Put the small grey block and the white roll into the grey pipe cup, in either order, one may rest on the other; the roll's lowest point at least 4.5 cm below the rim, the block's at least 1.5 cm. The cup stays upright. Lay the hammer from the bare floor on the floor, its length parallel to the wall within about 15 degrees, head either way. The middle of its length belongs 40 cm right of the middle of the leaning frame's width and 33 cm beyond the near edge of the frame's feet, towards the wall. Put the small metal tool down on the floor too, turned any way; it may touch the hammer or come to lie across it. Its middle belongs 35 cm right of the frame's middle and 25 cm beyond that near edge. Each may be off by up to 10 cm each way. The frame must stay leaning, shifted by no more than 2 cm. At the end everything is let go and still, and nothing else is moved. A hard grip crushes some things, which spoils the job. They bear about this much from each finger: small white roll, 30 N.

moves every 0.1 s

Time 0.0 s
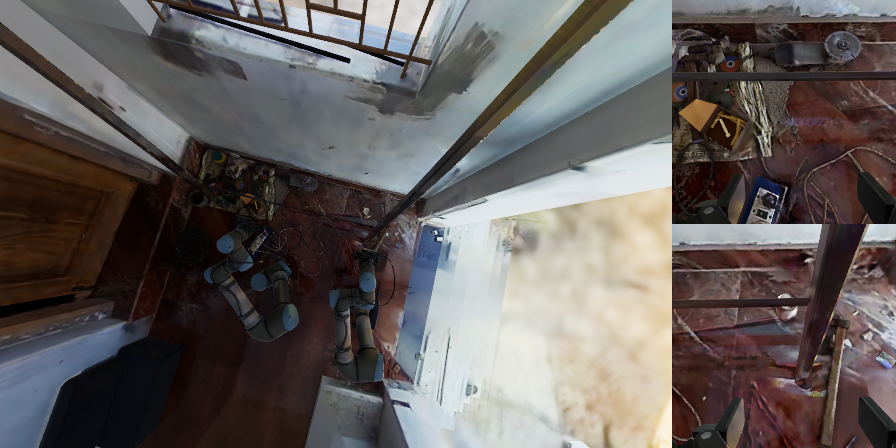C583 R547813252512588546597499476088 L383816295513588545597498476088

L509506501501501500500
L519511501502502499500
L534521502503503499500
L542525502504504498500
L555534503505505498500
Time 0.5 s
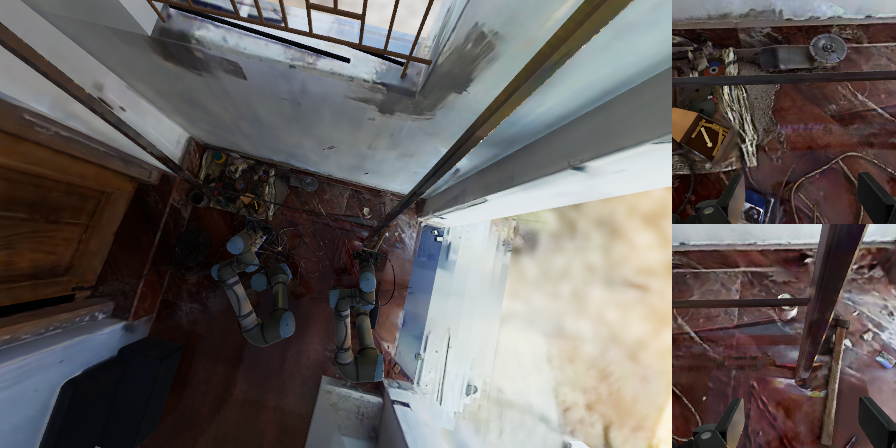C583 R547813252512588546597499476088 L395823295517586548596497472088

L561537503506506498500
L566541503507506498500
L565541503507506497500
L565542502507505497500
L565542502507505497500
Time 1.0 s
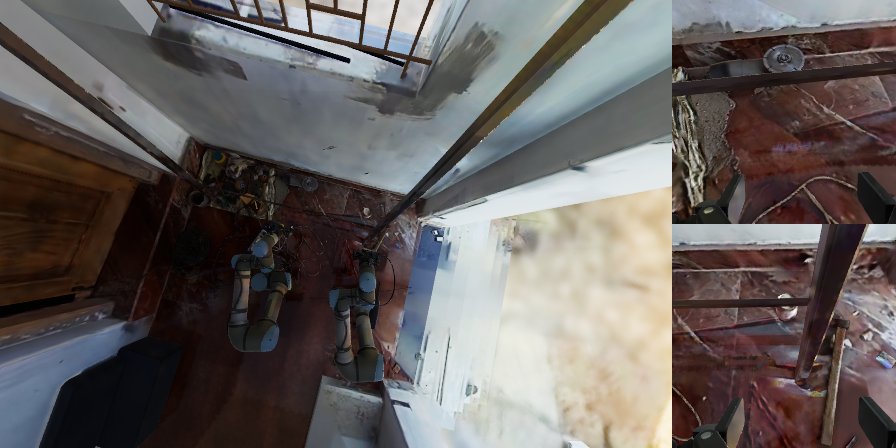C583 R547813252512588546597499476088 L424841297525579556593497463088

L564543502508505497500
L564543502508506497500
L564543501508506497500
L564543500507506497500
L564543500507505497500
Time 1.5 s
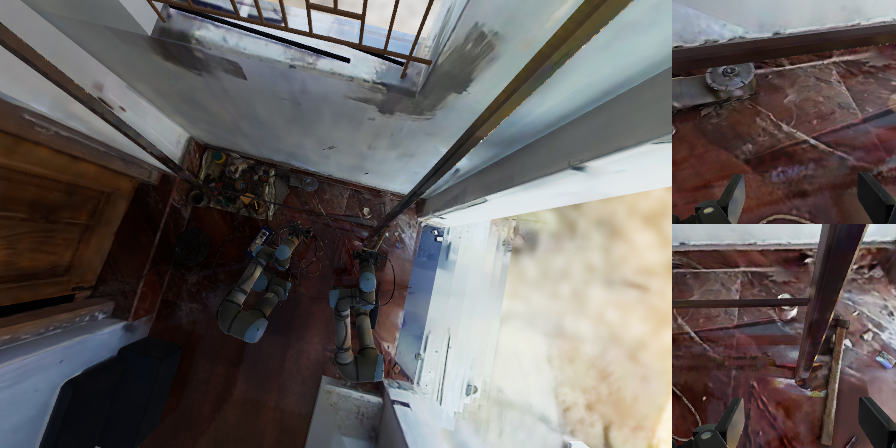C583 R547813252512588546597499476088 L454860298533570563589498455088

L564543501507505497500
L565542501507506497500
L565541502506506497500
L567538504506507497500
L567537505505507497500
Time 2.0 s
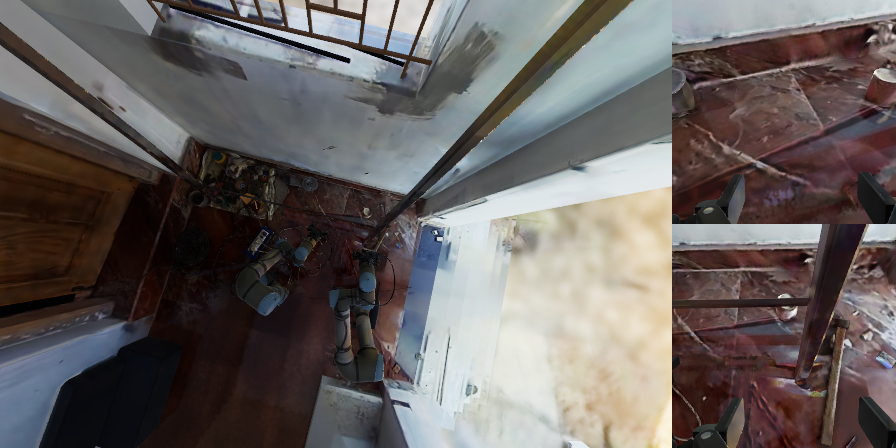C583 R547813252512588546597499476088 L483879299543562566584499447088

L568536506504507498500
L569535507503507499500
L570532509502507499500
L570530510501508500500
L571526513500508500500
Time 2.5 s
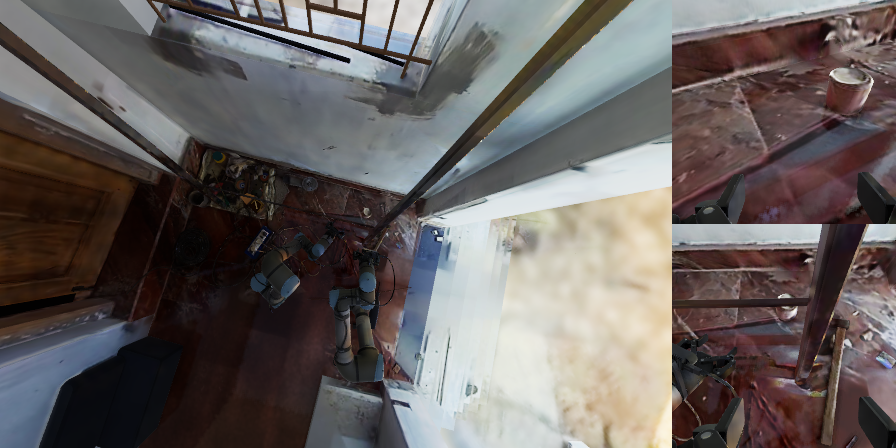C583 R547813252512588546597499476088 L514893303551559563578499437088

L572526515500509501500
L570522518499508502500
L568520519498508503500
L557514519497507503500
L548512517498506502500
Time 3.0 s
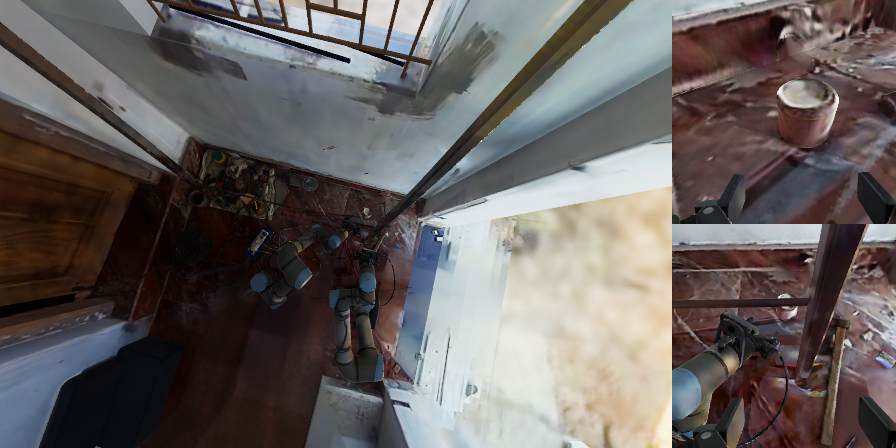C583 R547813252512588546597499476088 L544902311556562555570500428088

L531507512498503501500
L522505509499502501500
L510503504
L505502502
hold
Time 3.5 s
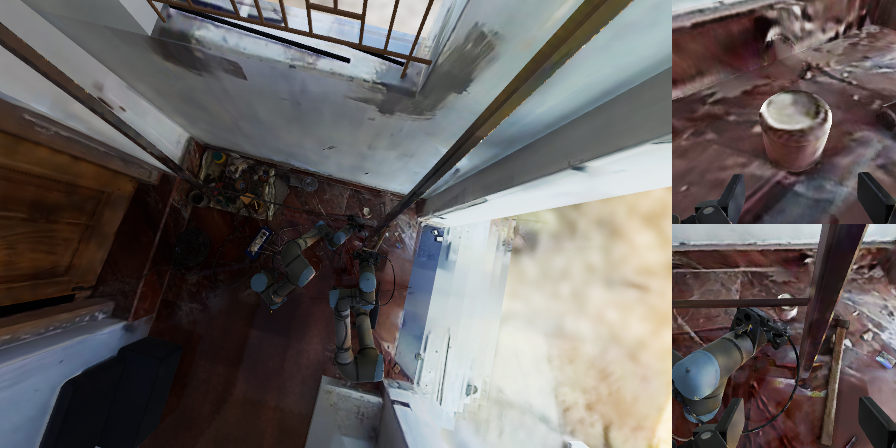C583 R547813252512588546597499476088 L551904314557563553568500426088

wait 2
L507501506
L513502513
L522503522
L526505526
L526505525
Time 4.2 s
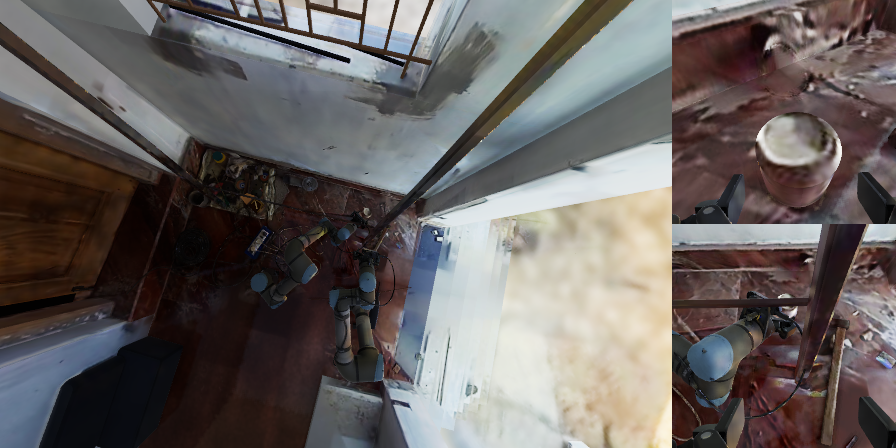C583 R547813252512588546597499476088 L559905322557563553568500426088

L522506521
L513504513
L508503508
L502501503500500500484
L501500502500500500484
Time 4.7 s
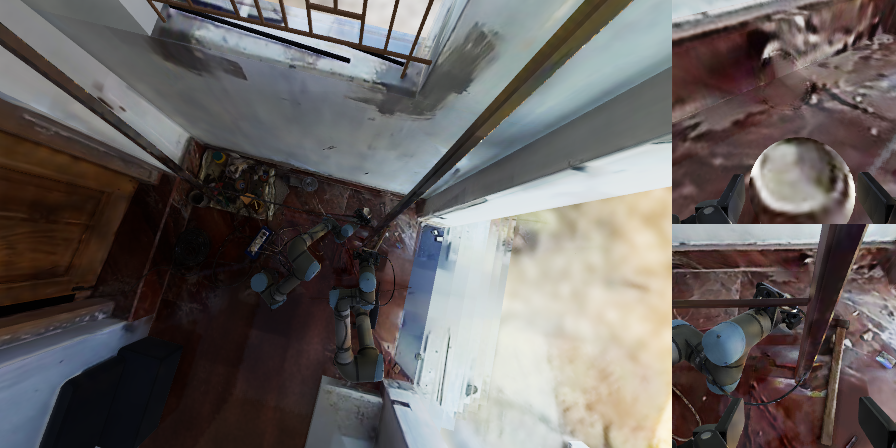C583 R547813252512588546597499476088 L564906327557563553568500426080

L500500500500500500484
hold
hold
hold
L496497497501500499500
L492494494
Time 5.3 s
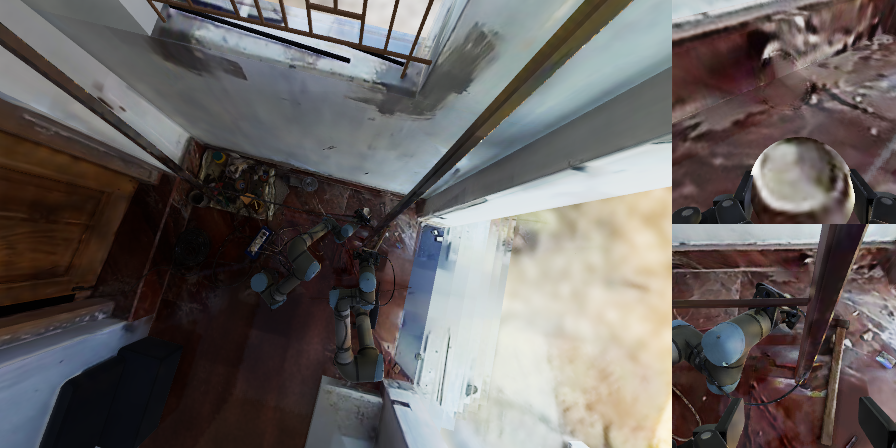C583 R547813252512588546597499476088 L563906326557563553568500426072

L481489486502500498500
L473485481503499497500
L460485474503498497500
L454486471503498497500
L446487470501497498500
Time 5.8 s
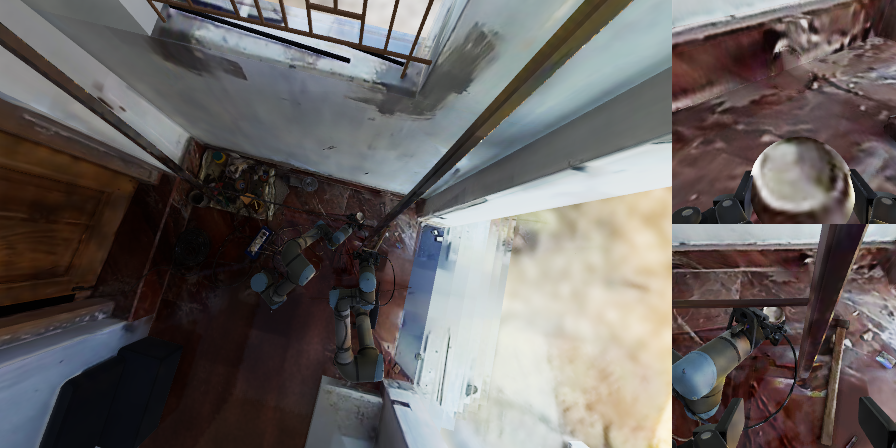C583 R547813252512588546597499476088 L548902316558559556569500428072

L443486471501497499500
L440486474500496500500
L439485476500495500500
L438485480500494500500
L437484481499494500500
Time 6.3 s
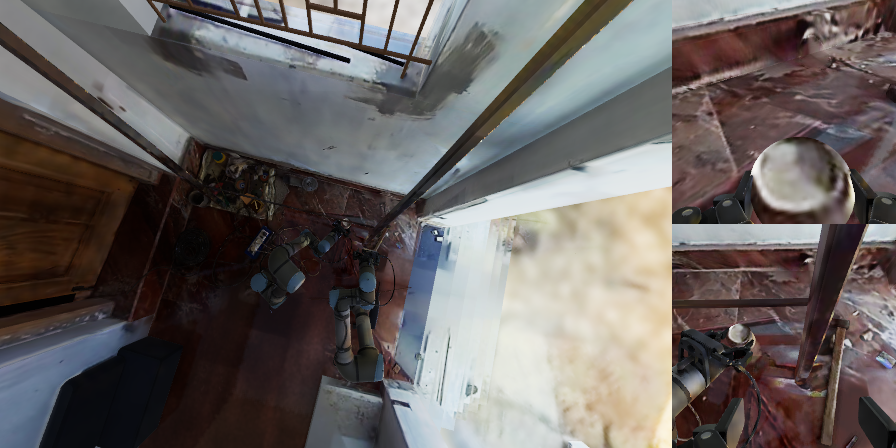C583 R547813252512588546597499476088 L521896304554559560574500433072

L443485485499494501500
L448486488499495501500
L464490493500496501500
L474493495
L490495497
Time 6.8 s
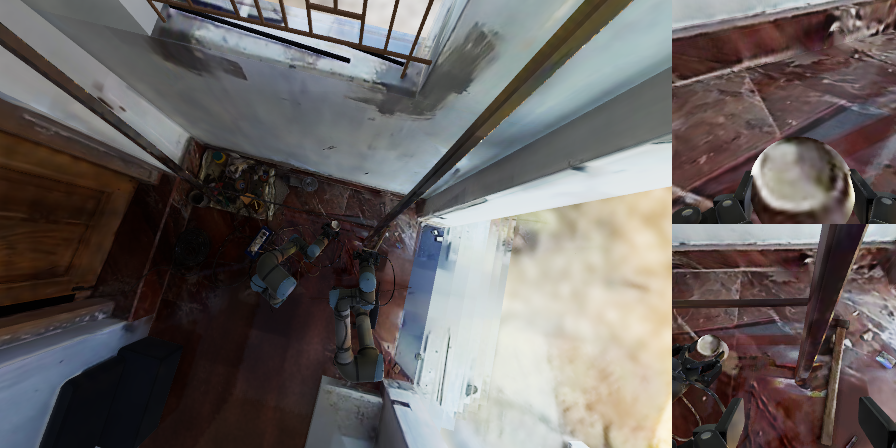C583 R547813252512588546597499476088 L502892300549561562578500437072

L495497499
L500498500
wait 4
L490496499499498500500
L479494497499497500500
L462491496498495501500
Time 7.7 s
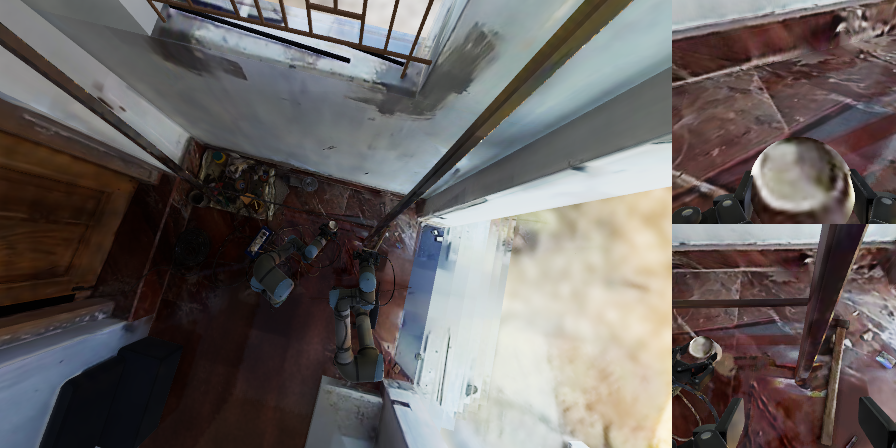C583 R547813252512588546597499476088 L497890299548561563580500439072

L452489495498494502500
L439485495497493502500
L431483494497492502500
L426482496497491502500
L426482497497490502500
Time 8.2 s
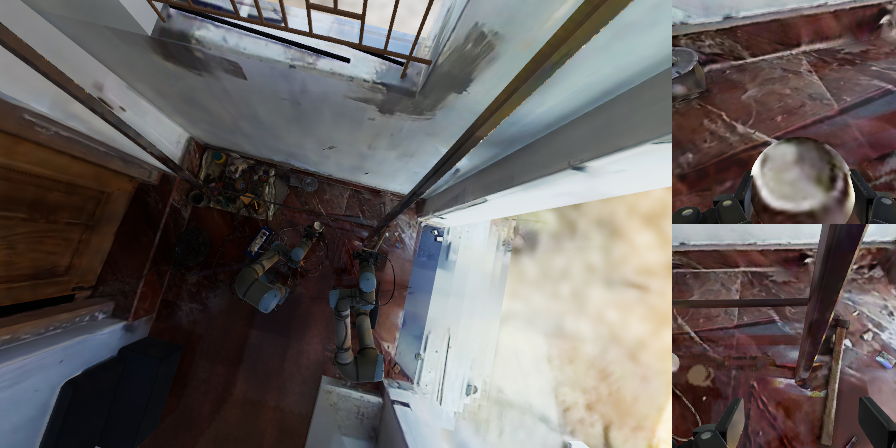C583 R547813252512588546597499476088 L468883297538565565586500450072

L426483499496490502500
L425483499496490502500
L425484500496491502500
L425484501497491501500
L425485503496490501500
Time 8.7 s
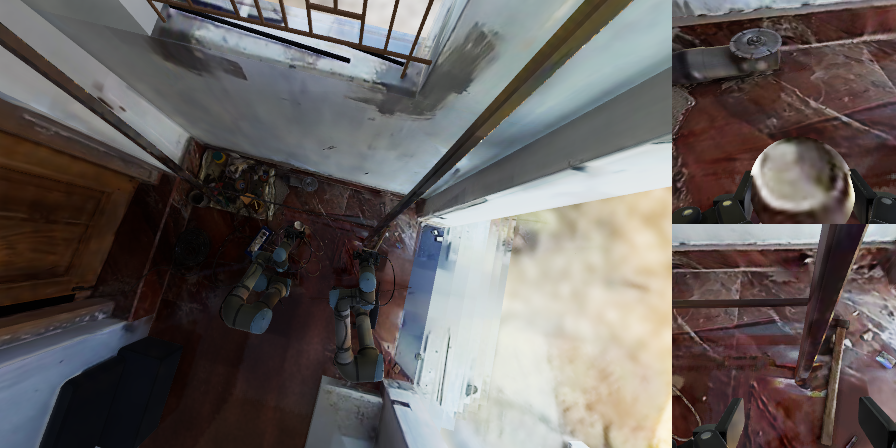C583 R547813252512588546597499476088 L434876297526570566593500463072

L425484503496490501500
L425485504496490502500
L425486504496490501500
L425488505496490501500
L424486506496490501500
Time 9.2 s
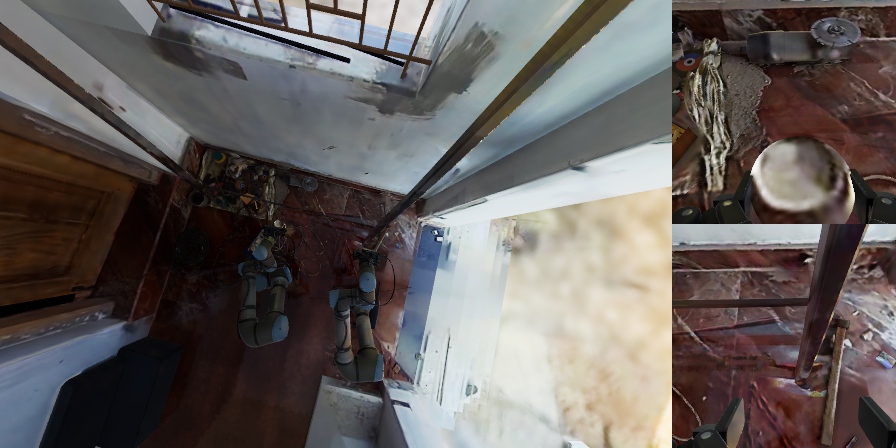C583 R547813252512588546597499476088 L404870299516574565597499477072

L424487507497490501500
L424487507497490501500
L425489508497490500500
L425489508496490500500
L424491508496489500500
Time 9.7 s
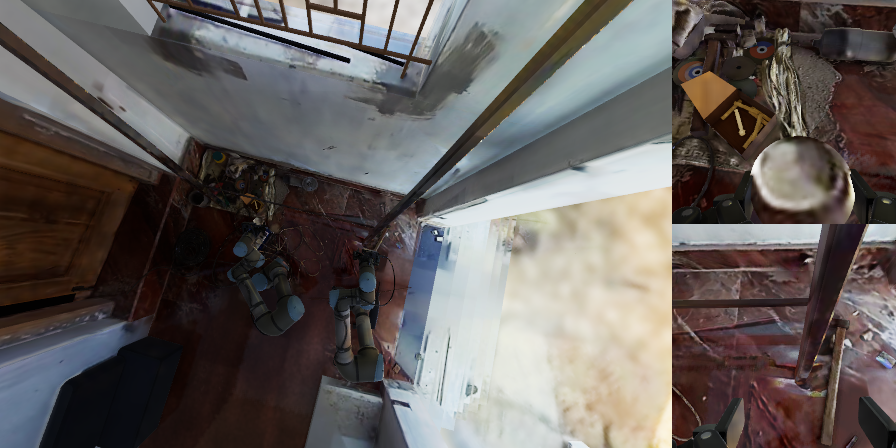C583 R547813252512588546597499476088 L366864302504578562600500494072

L423492508496490500500
L424493509497490500500
L424494510497490500500
L424495510497489500500
L423496511497490500500
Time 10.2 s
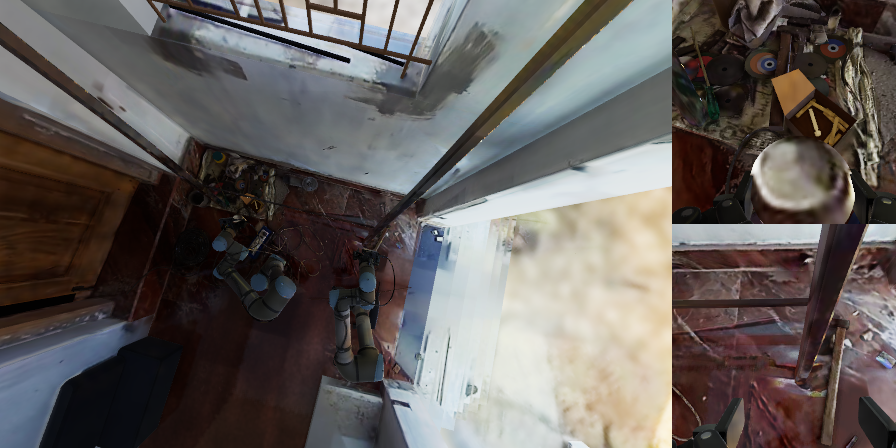C583 R547813252512588546597499476088 L331861306494581558599500511072

L424497512497490500500
L424499513497490499500
L424500514497490499500
L424502514497490499500
L425504517498490500500
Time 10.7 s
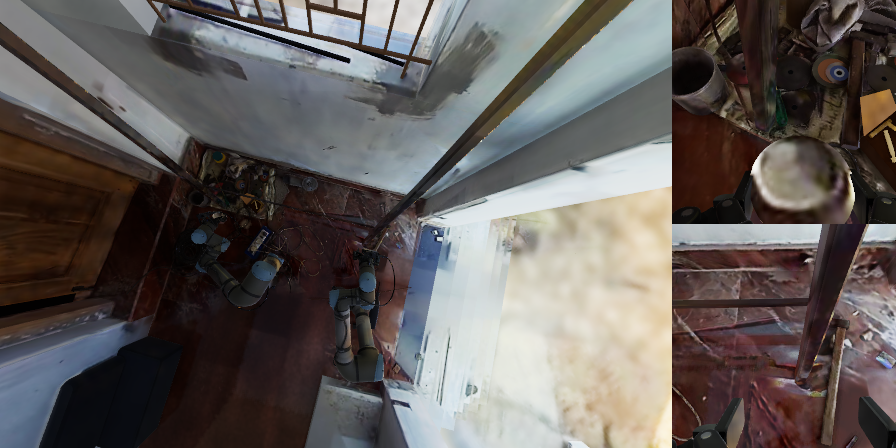C583 R547813252512588546597499476088 L297861312486584553597500526072

L425505519498489500500
L427507523498489499500
L428508525498490499500
L431512530499490499500
L434513534499490500500
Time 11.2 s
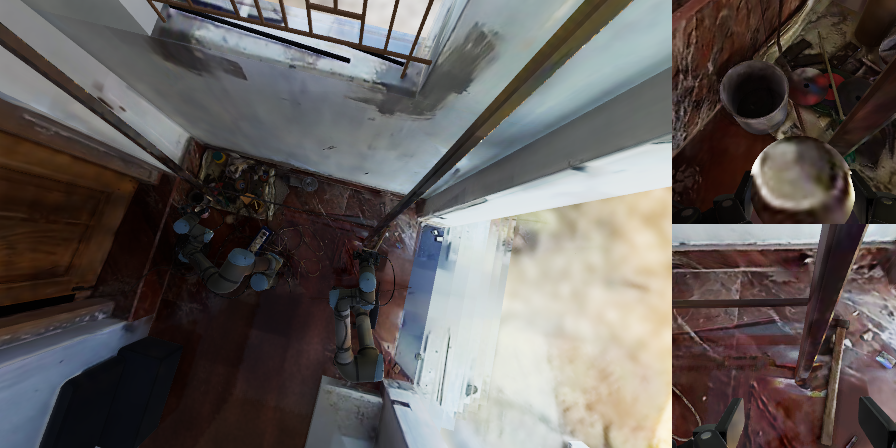C583 R547813252512588546597499476088 L265865324479585548591500541072

L441516541499490500500
L446516545499491500500
L458515542499492499500
L466513537499493499500
L481509526500496500500
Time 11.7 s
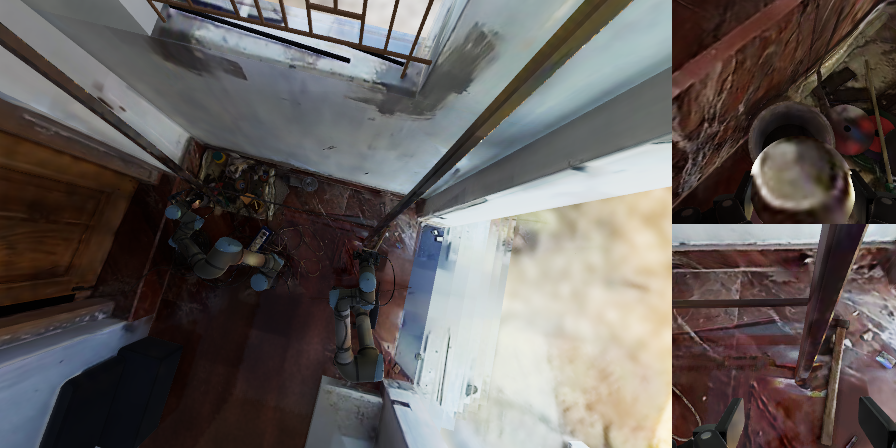C583 R547813252512588546597499476088 L244871341473586544585500553072

L487507520500497500500
L495504509
L497502505
hold
hold
L496503505
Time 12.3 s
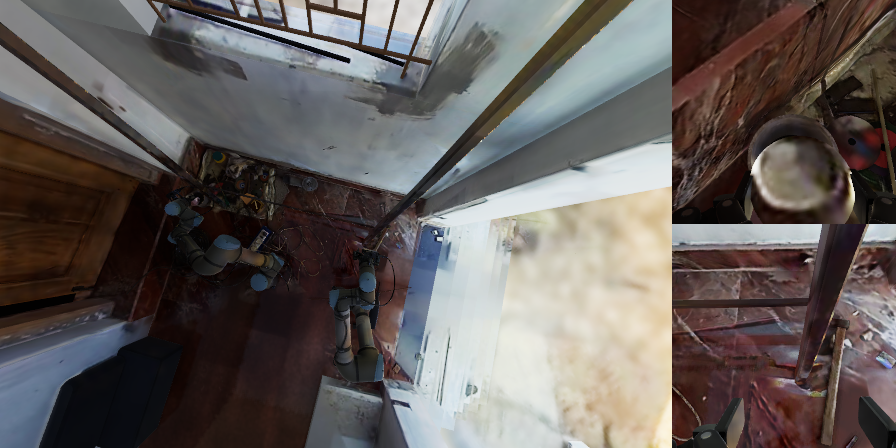C583 R547813252512588546597499476088 L242872345472586543584500554072

L492505510
L487511518
L485515521
L488522518
L492526511
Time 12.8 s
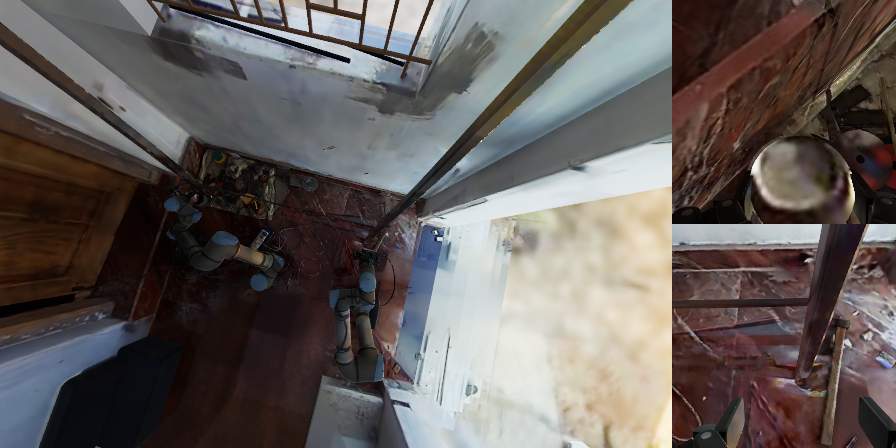C583 R547813252512588546597499476088 L237876352472586543584500554072

L497530505
L499532502
L500529500
L501527500
L500523500
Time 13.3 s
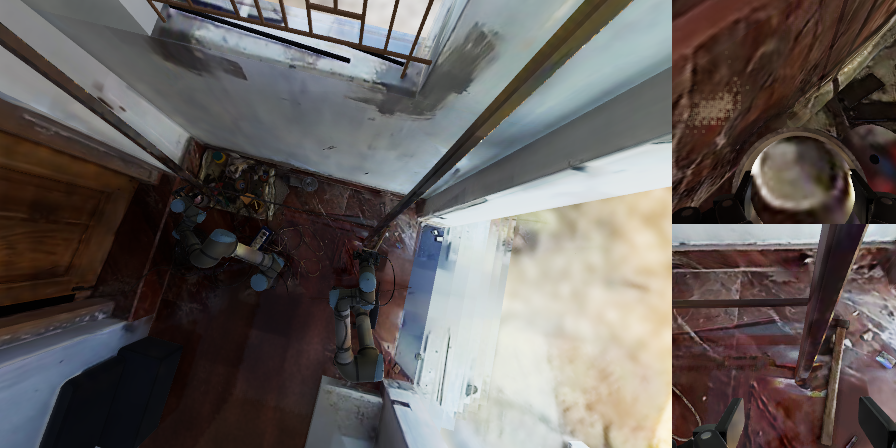C583 R547813252512588546597499476088 L236889353472586543584500554072

L501522500
L500519500
L501518499
L500514500
L501511500
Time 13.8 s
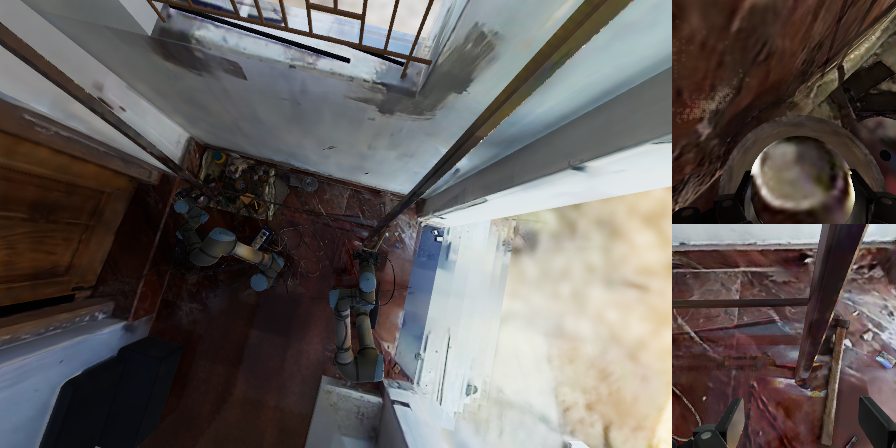C583 R547813252512588546597499476088 L236897353472586543584500554072

L500506500500501500506
L500503500500501500506
L501502500500500500506
L500502500
L500502500
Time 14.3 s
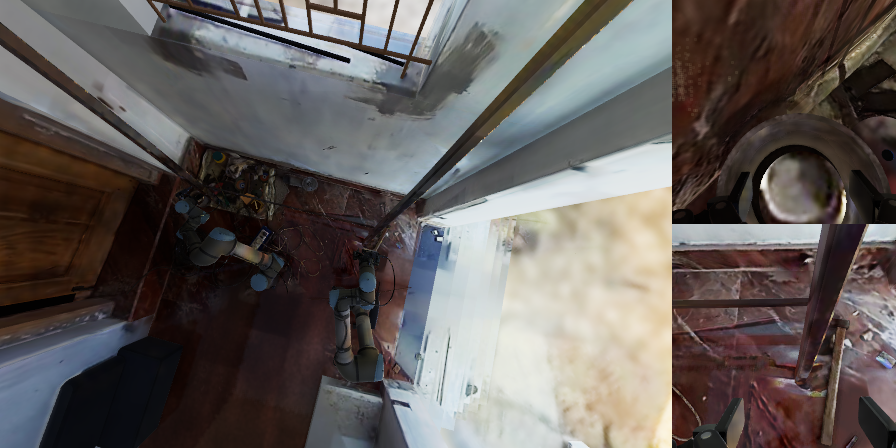C583 R547813252512588546597499476088 L236897353472586543584500554078

hold
hold
hold
hold
R508508501501500500479 L500495500
R516516502502501501479 L500490500
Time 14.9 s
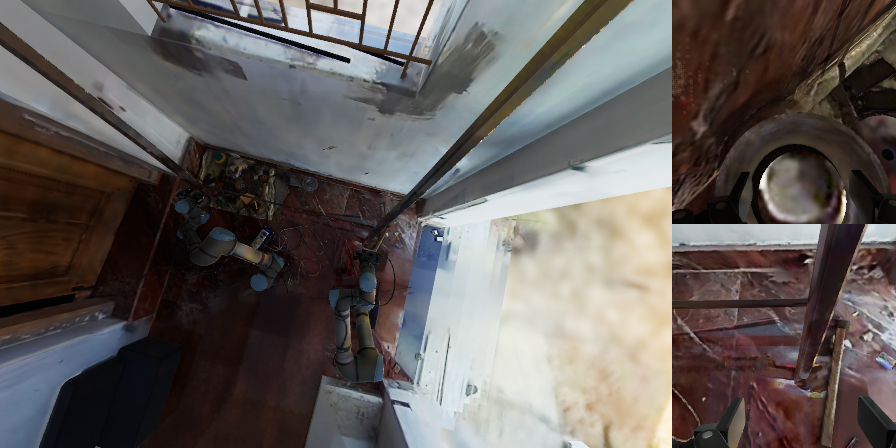C583 R548815253512587547597500476079 L236898353472586543584500554078

R529530503503501501480 L500479500
R535537504503502501500 L499471500
R545548504504502502500 L503465495500502500500
R550553505505502502500 L506464489499503500500
R554557507505502503500 L516465476498507499500
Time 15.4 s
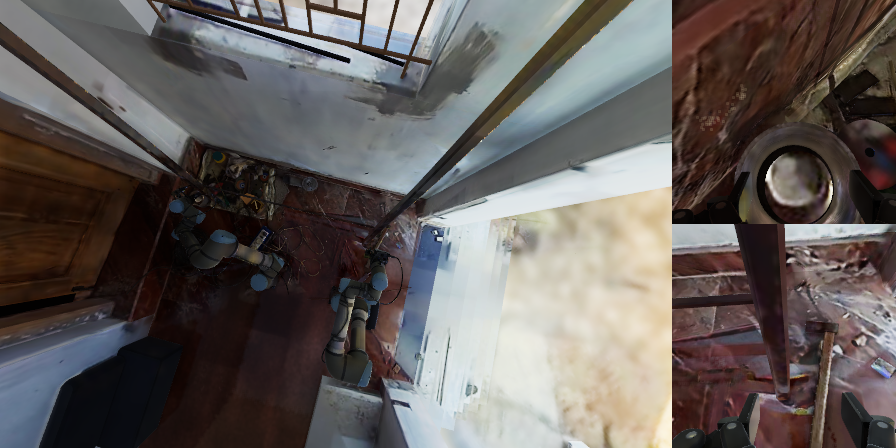C583 R566834255511585552596504473067 L238885350474586543585500552078

R553557509505502502500 L523470467497509498500
R552558513504503503500 L536478455496514497500
R550558516505503502500 L543483450495516497500
R546559522504504502500 L553488446493517497500
R543559526505505501500 L556489448493517498500
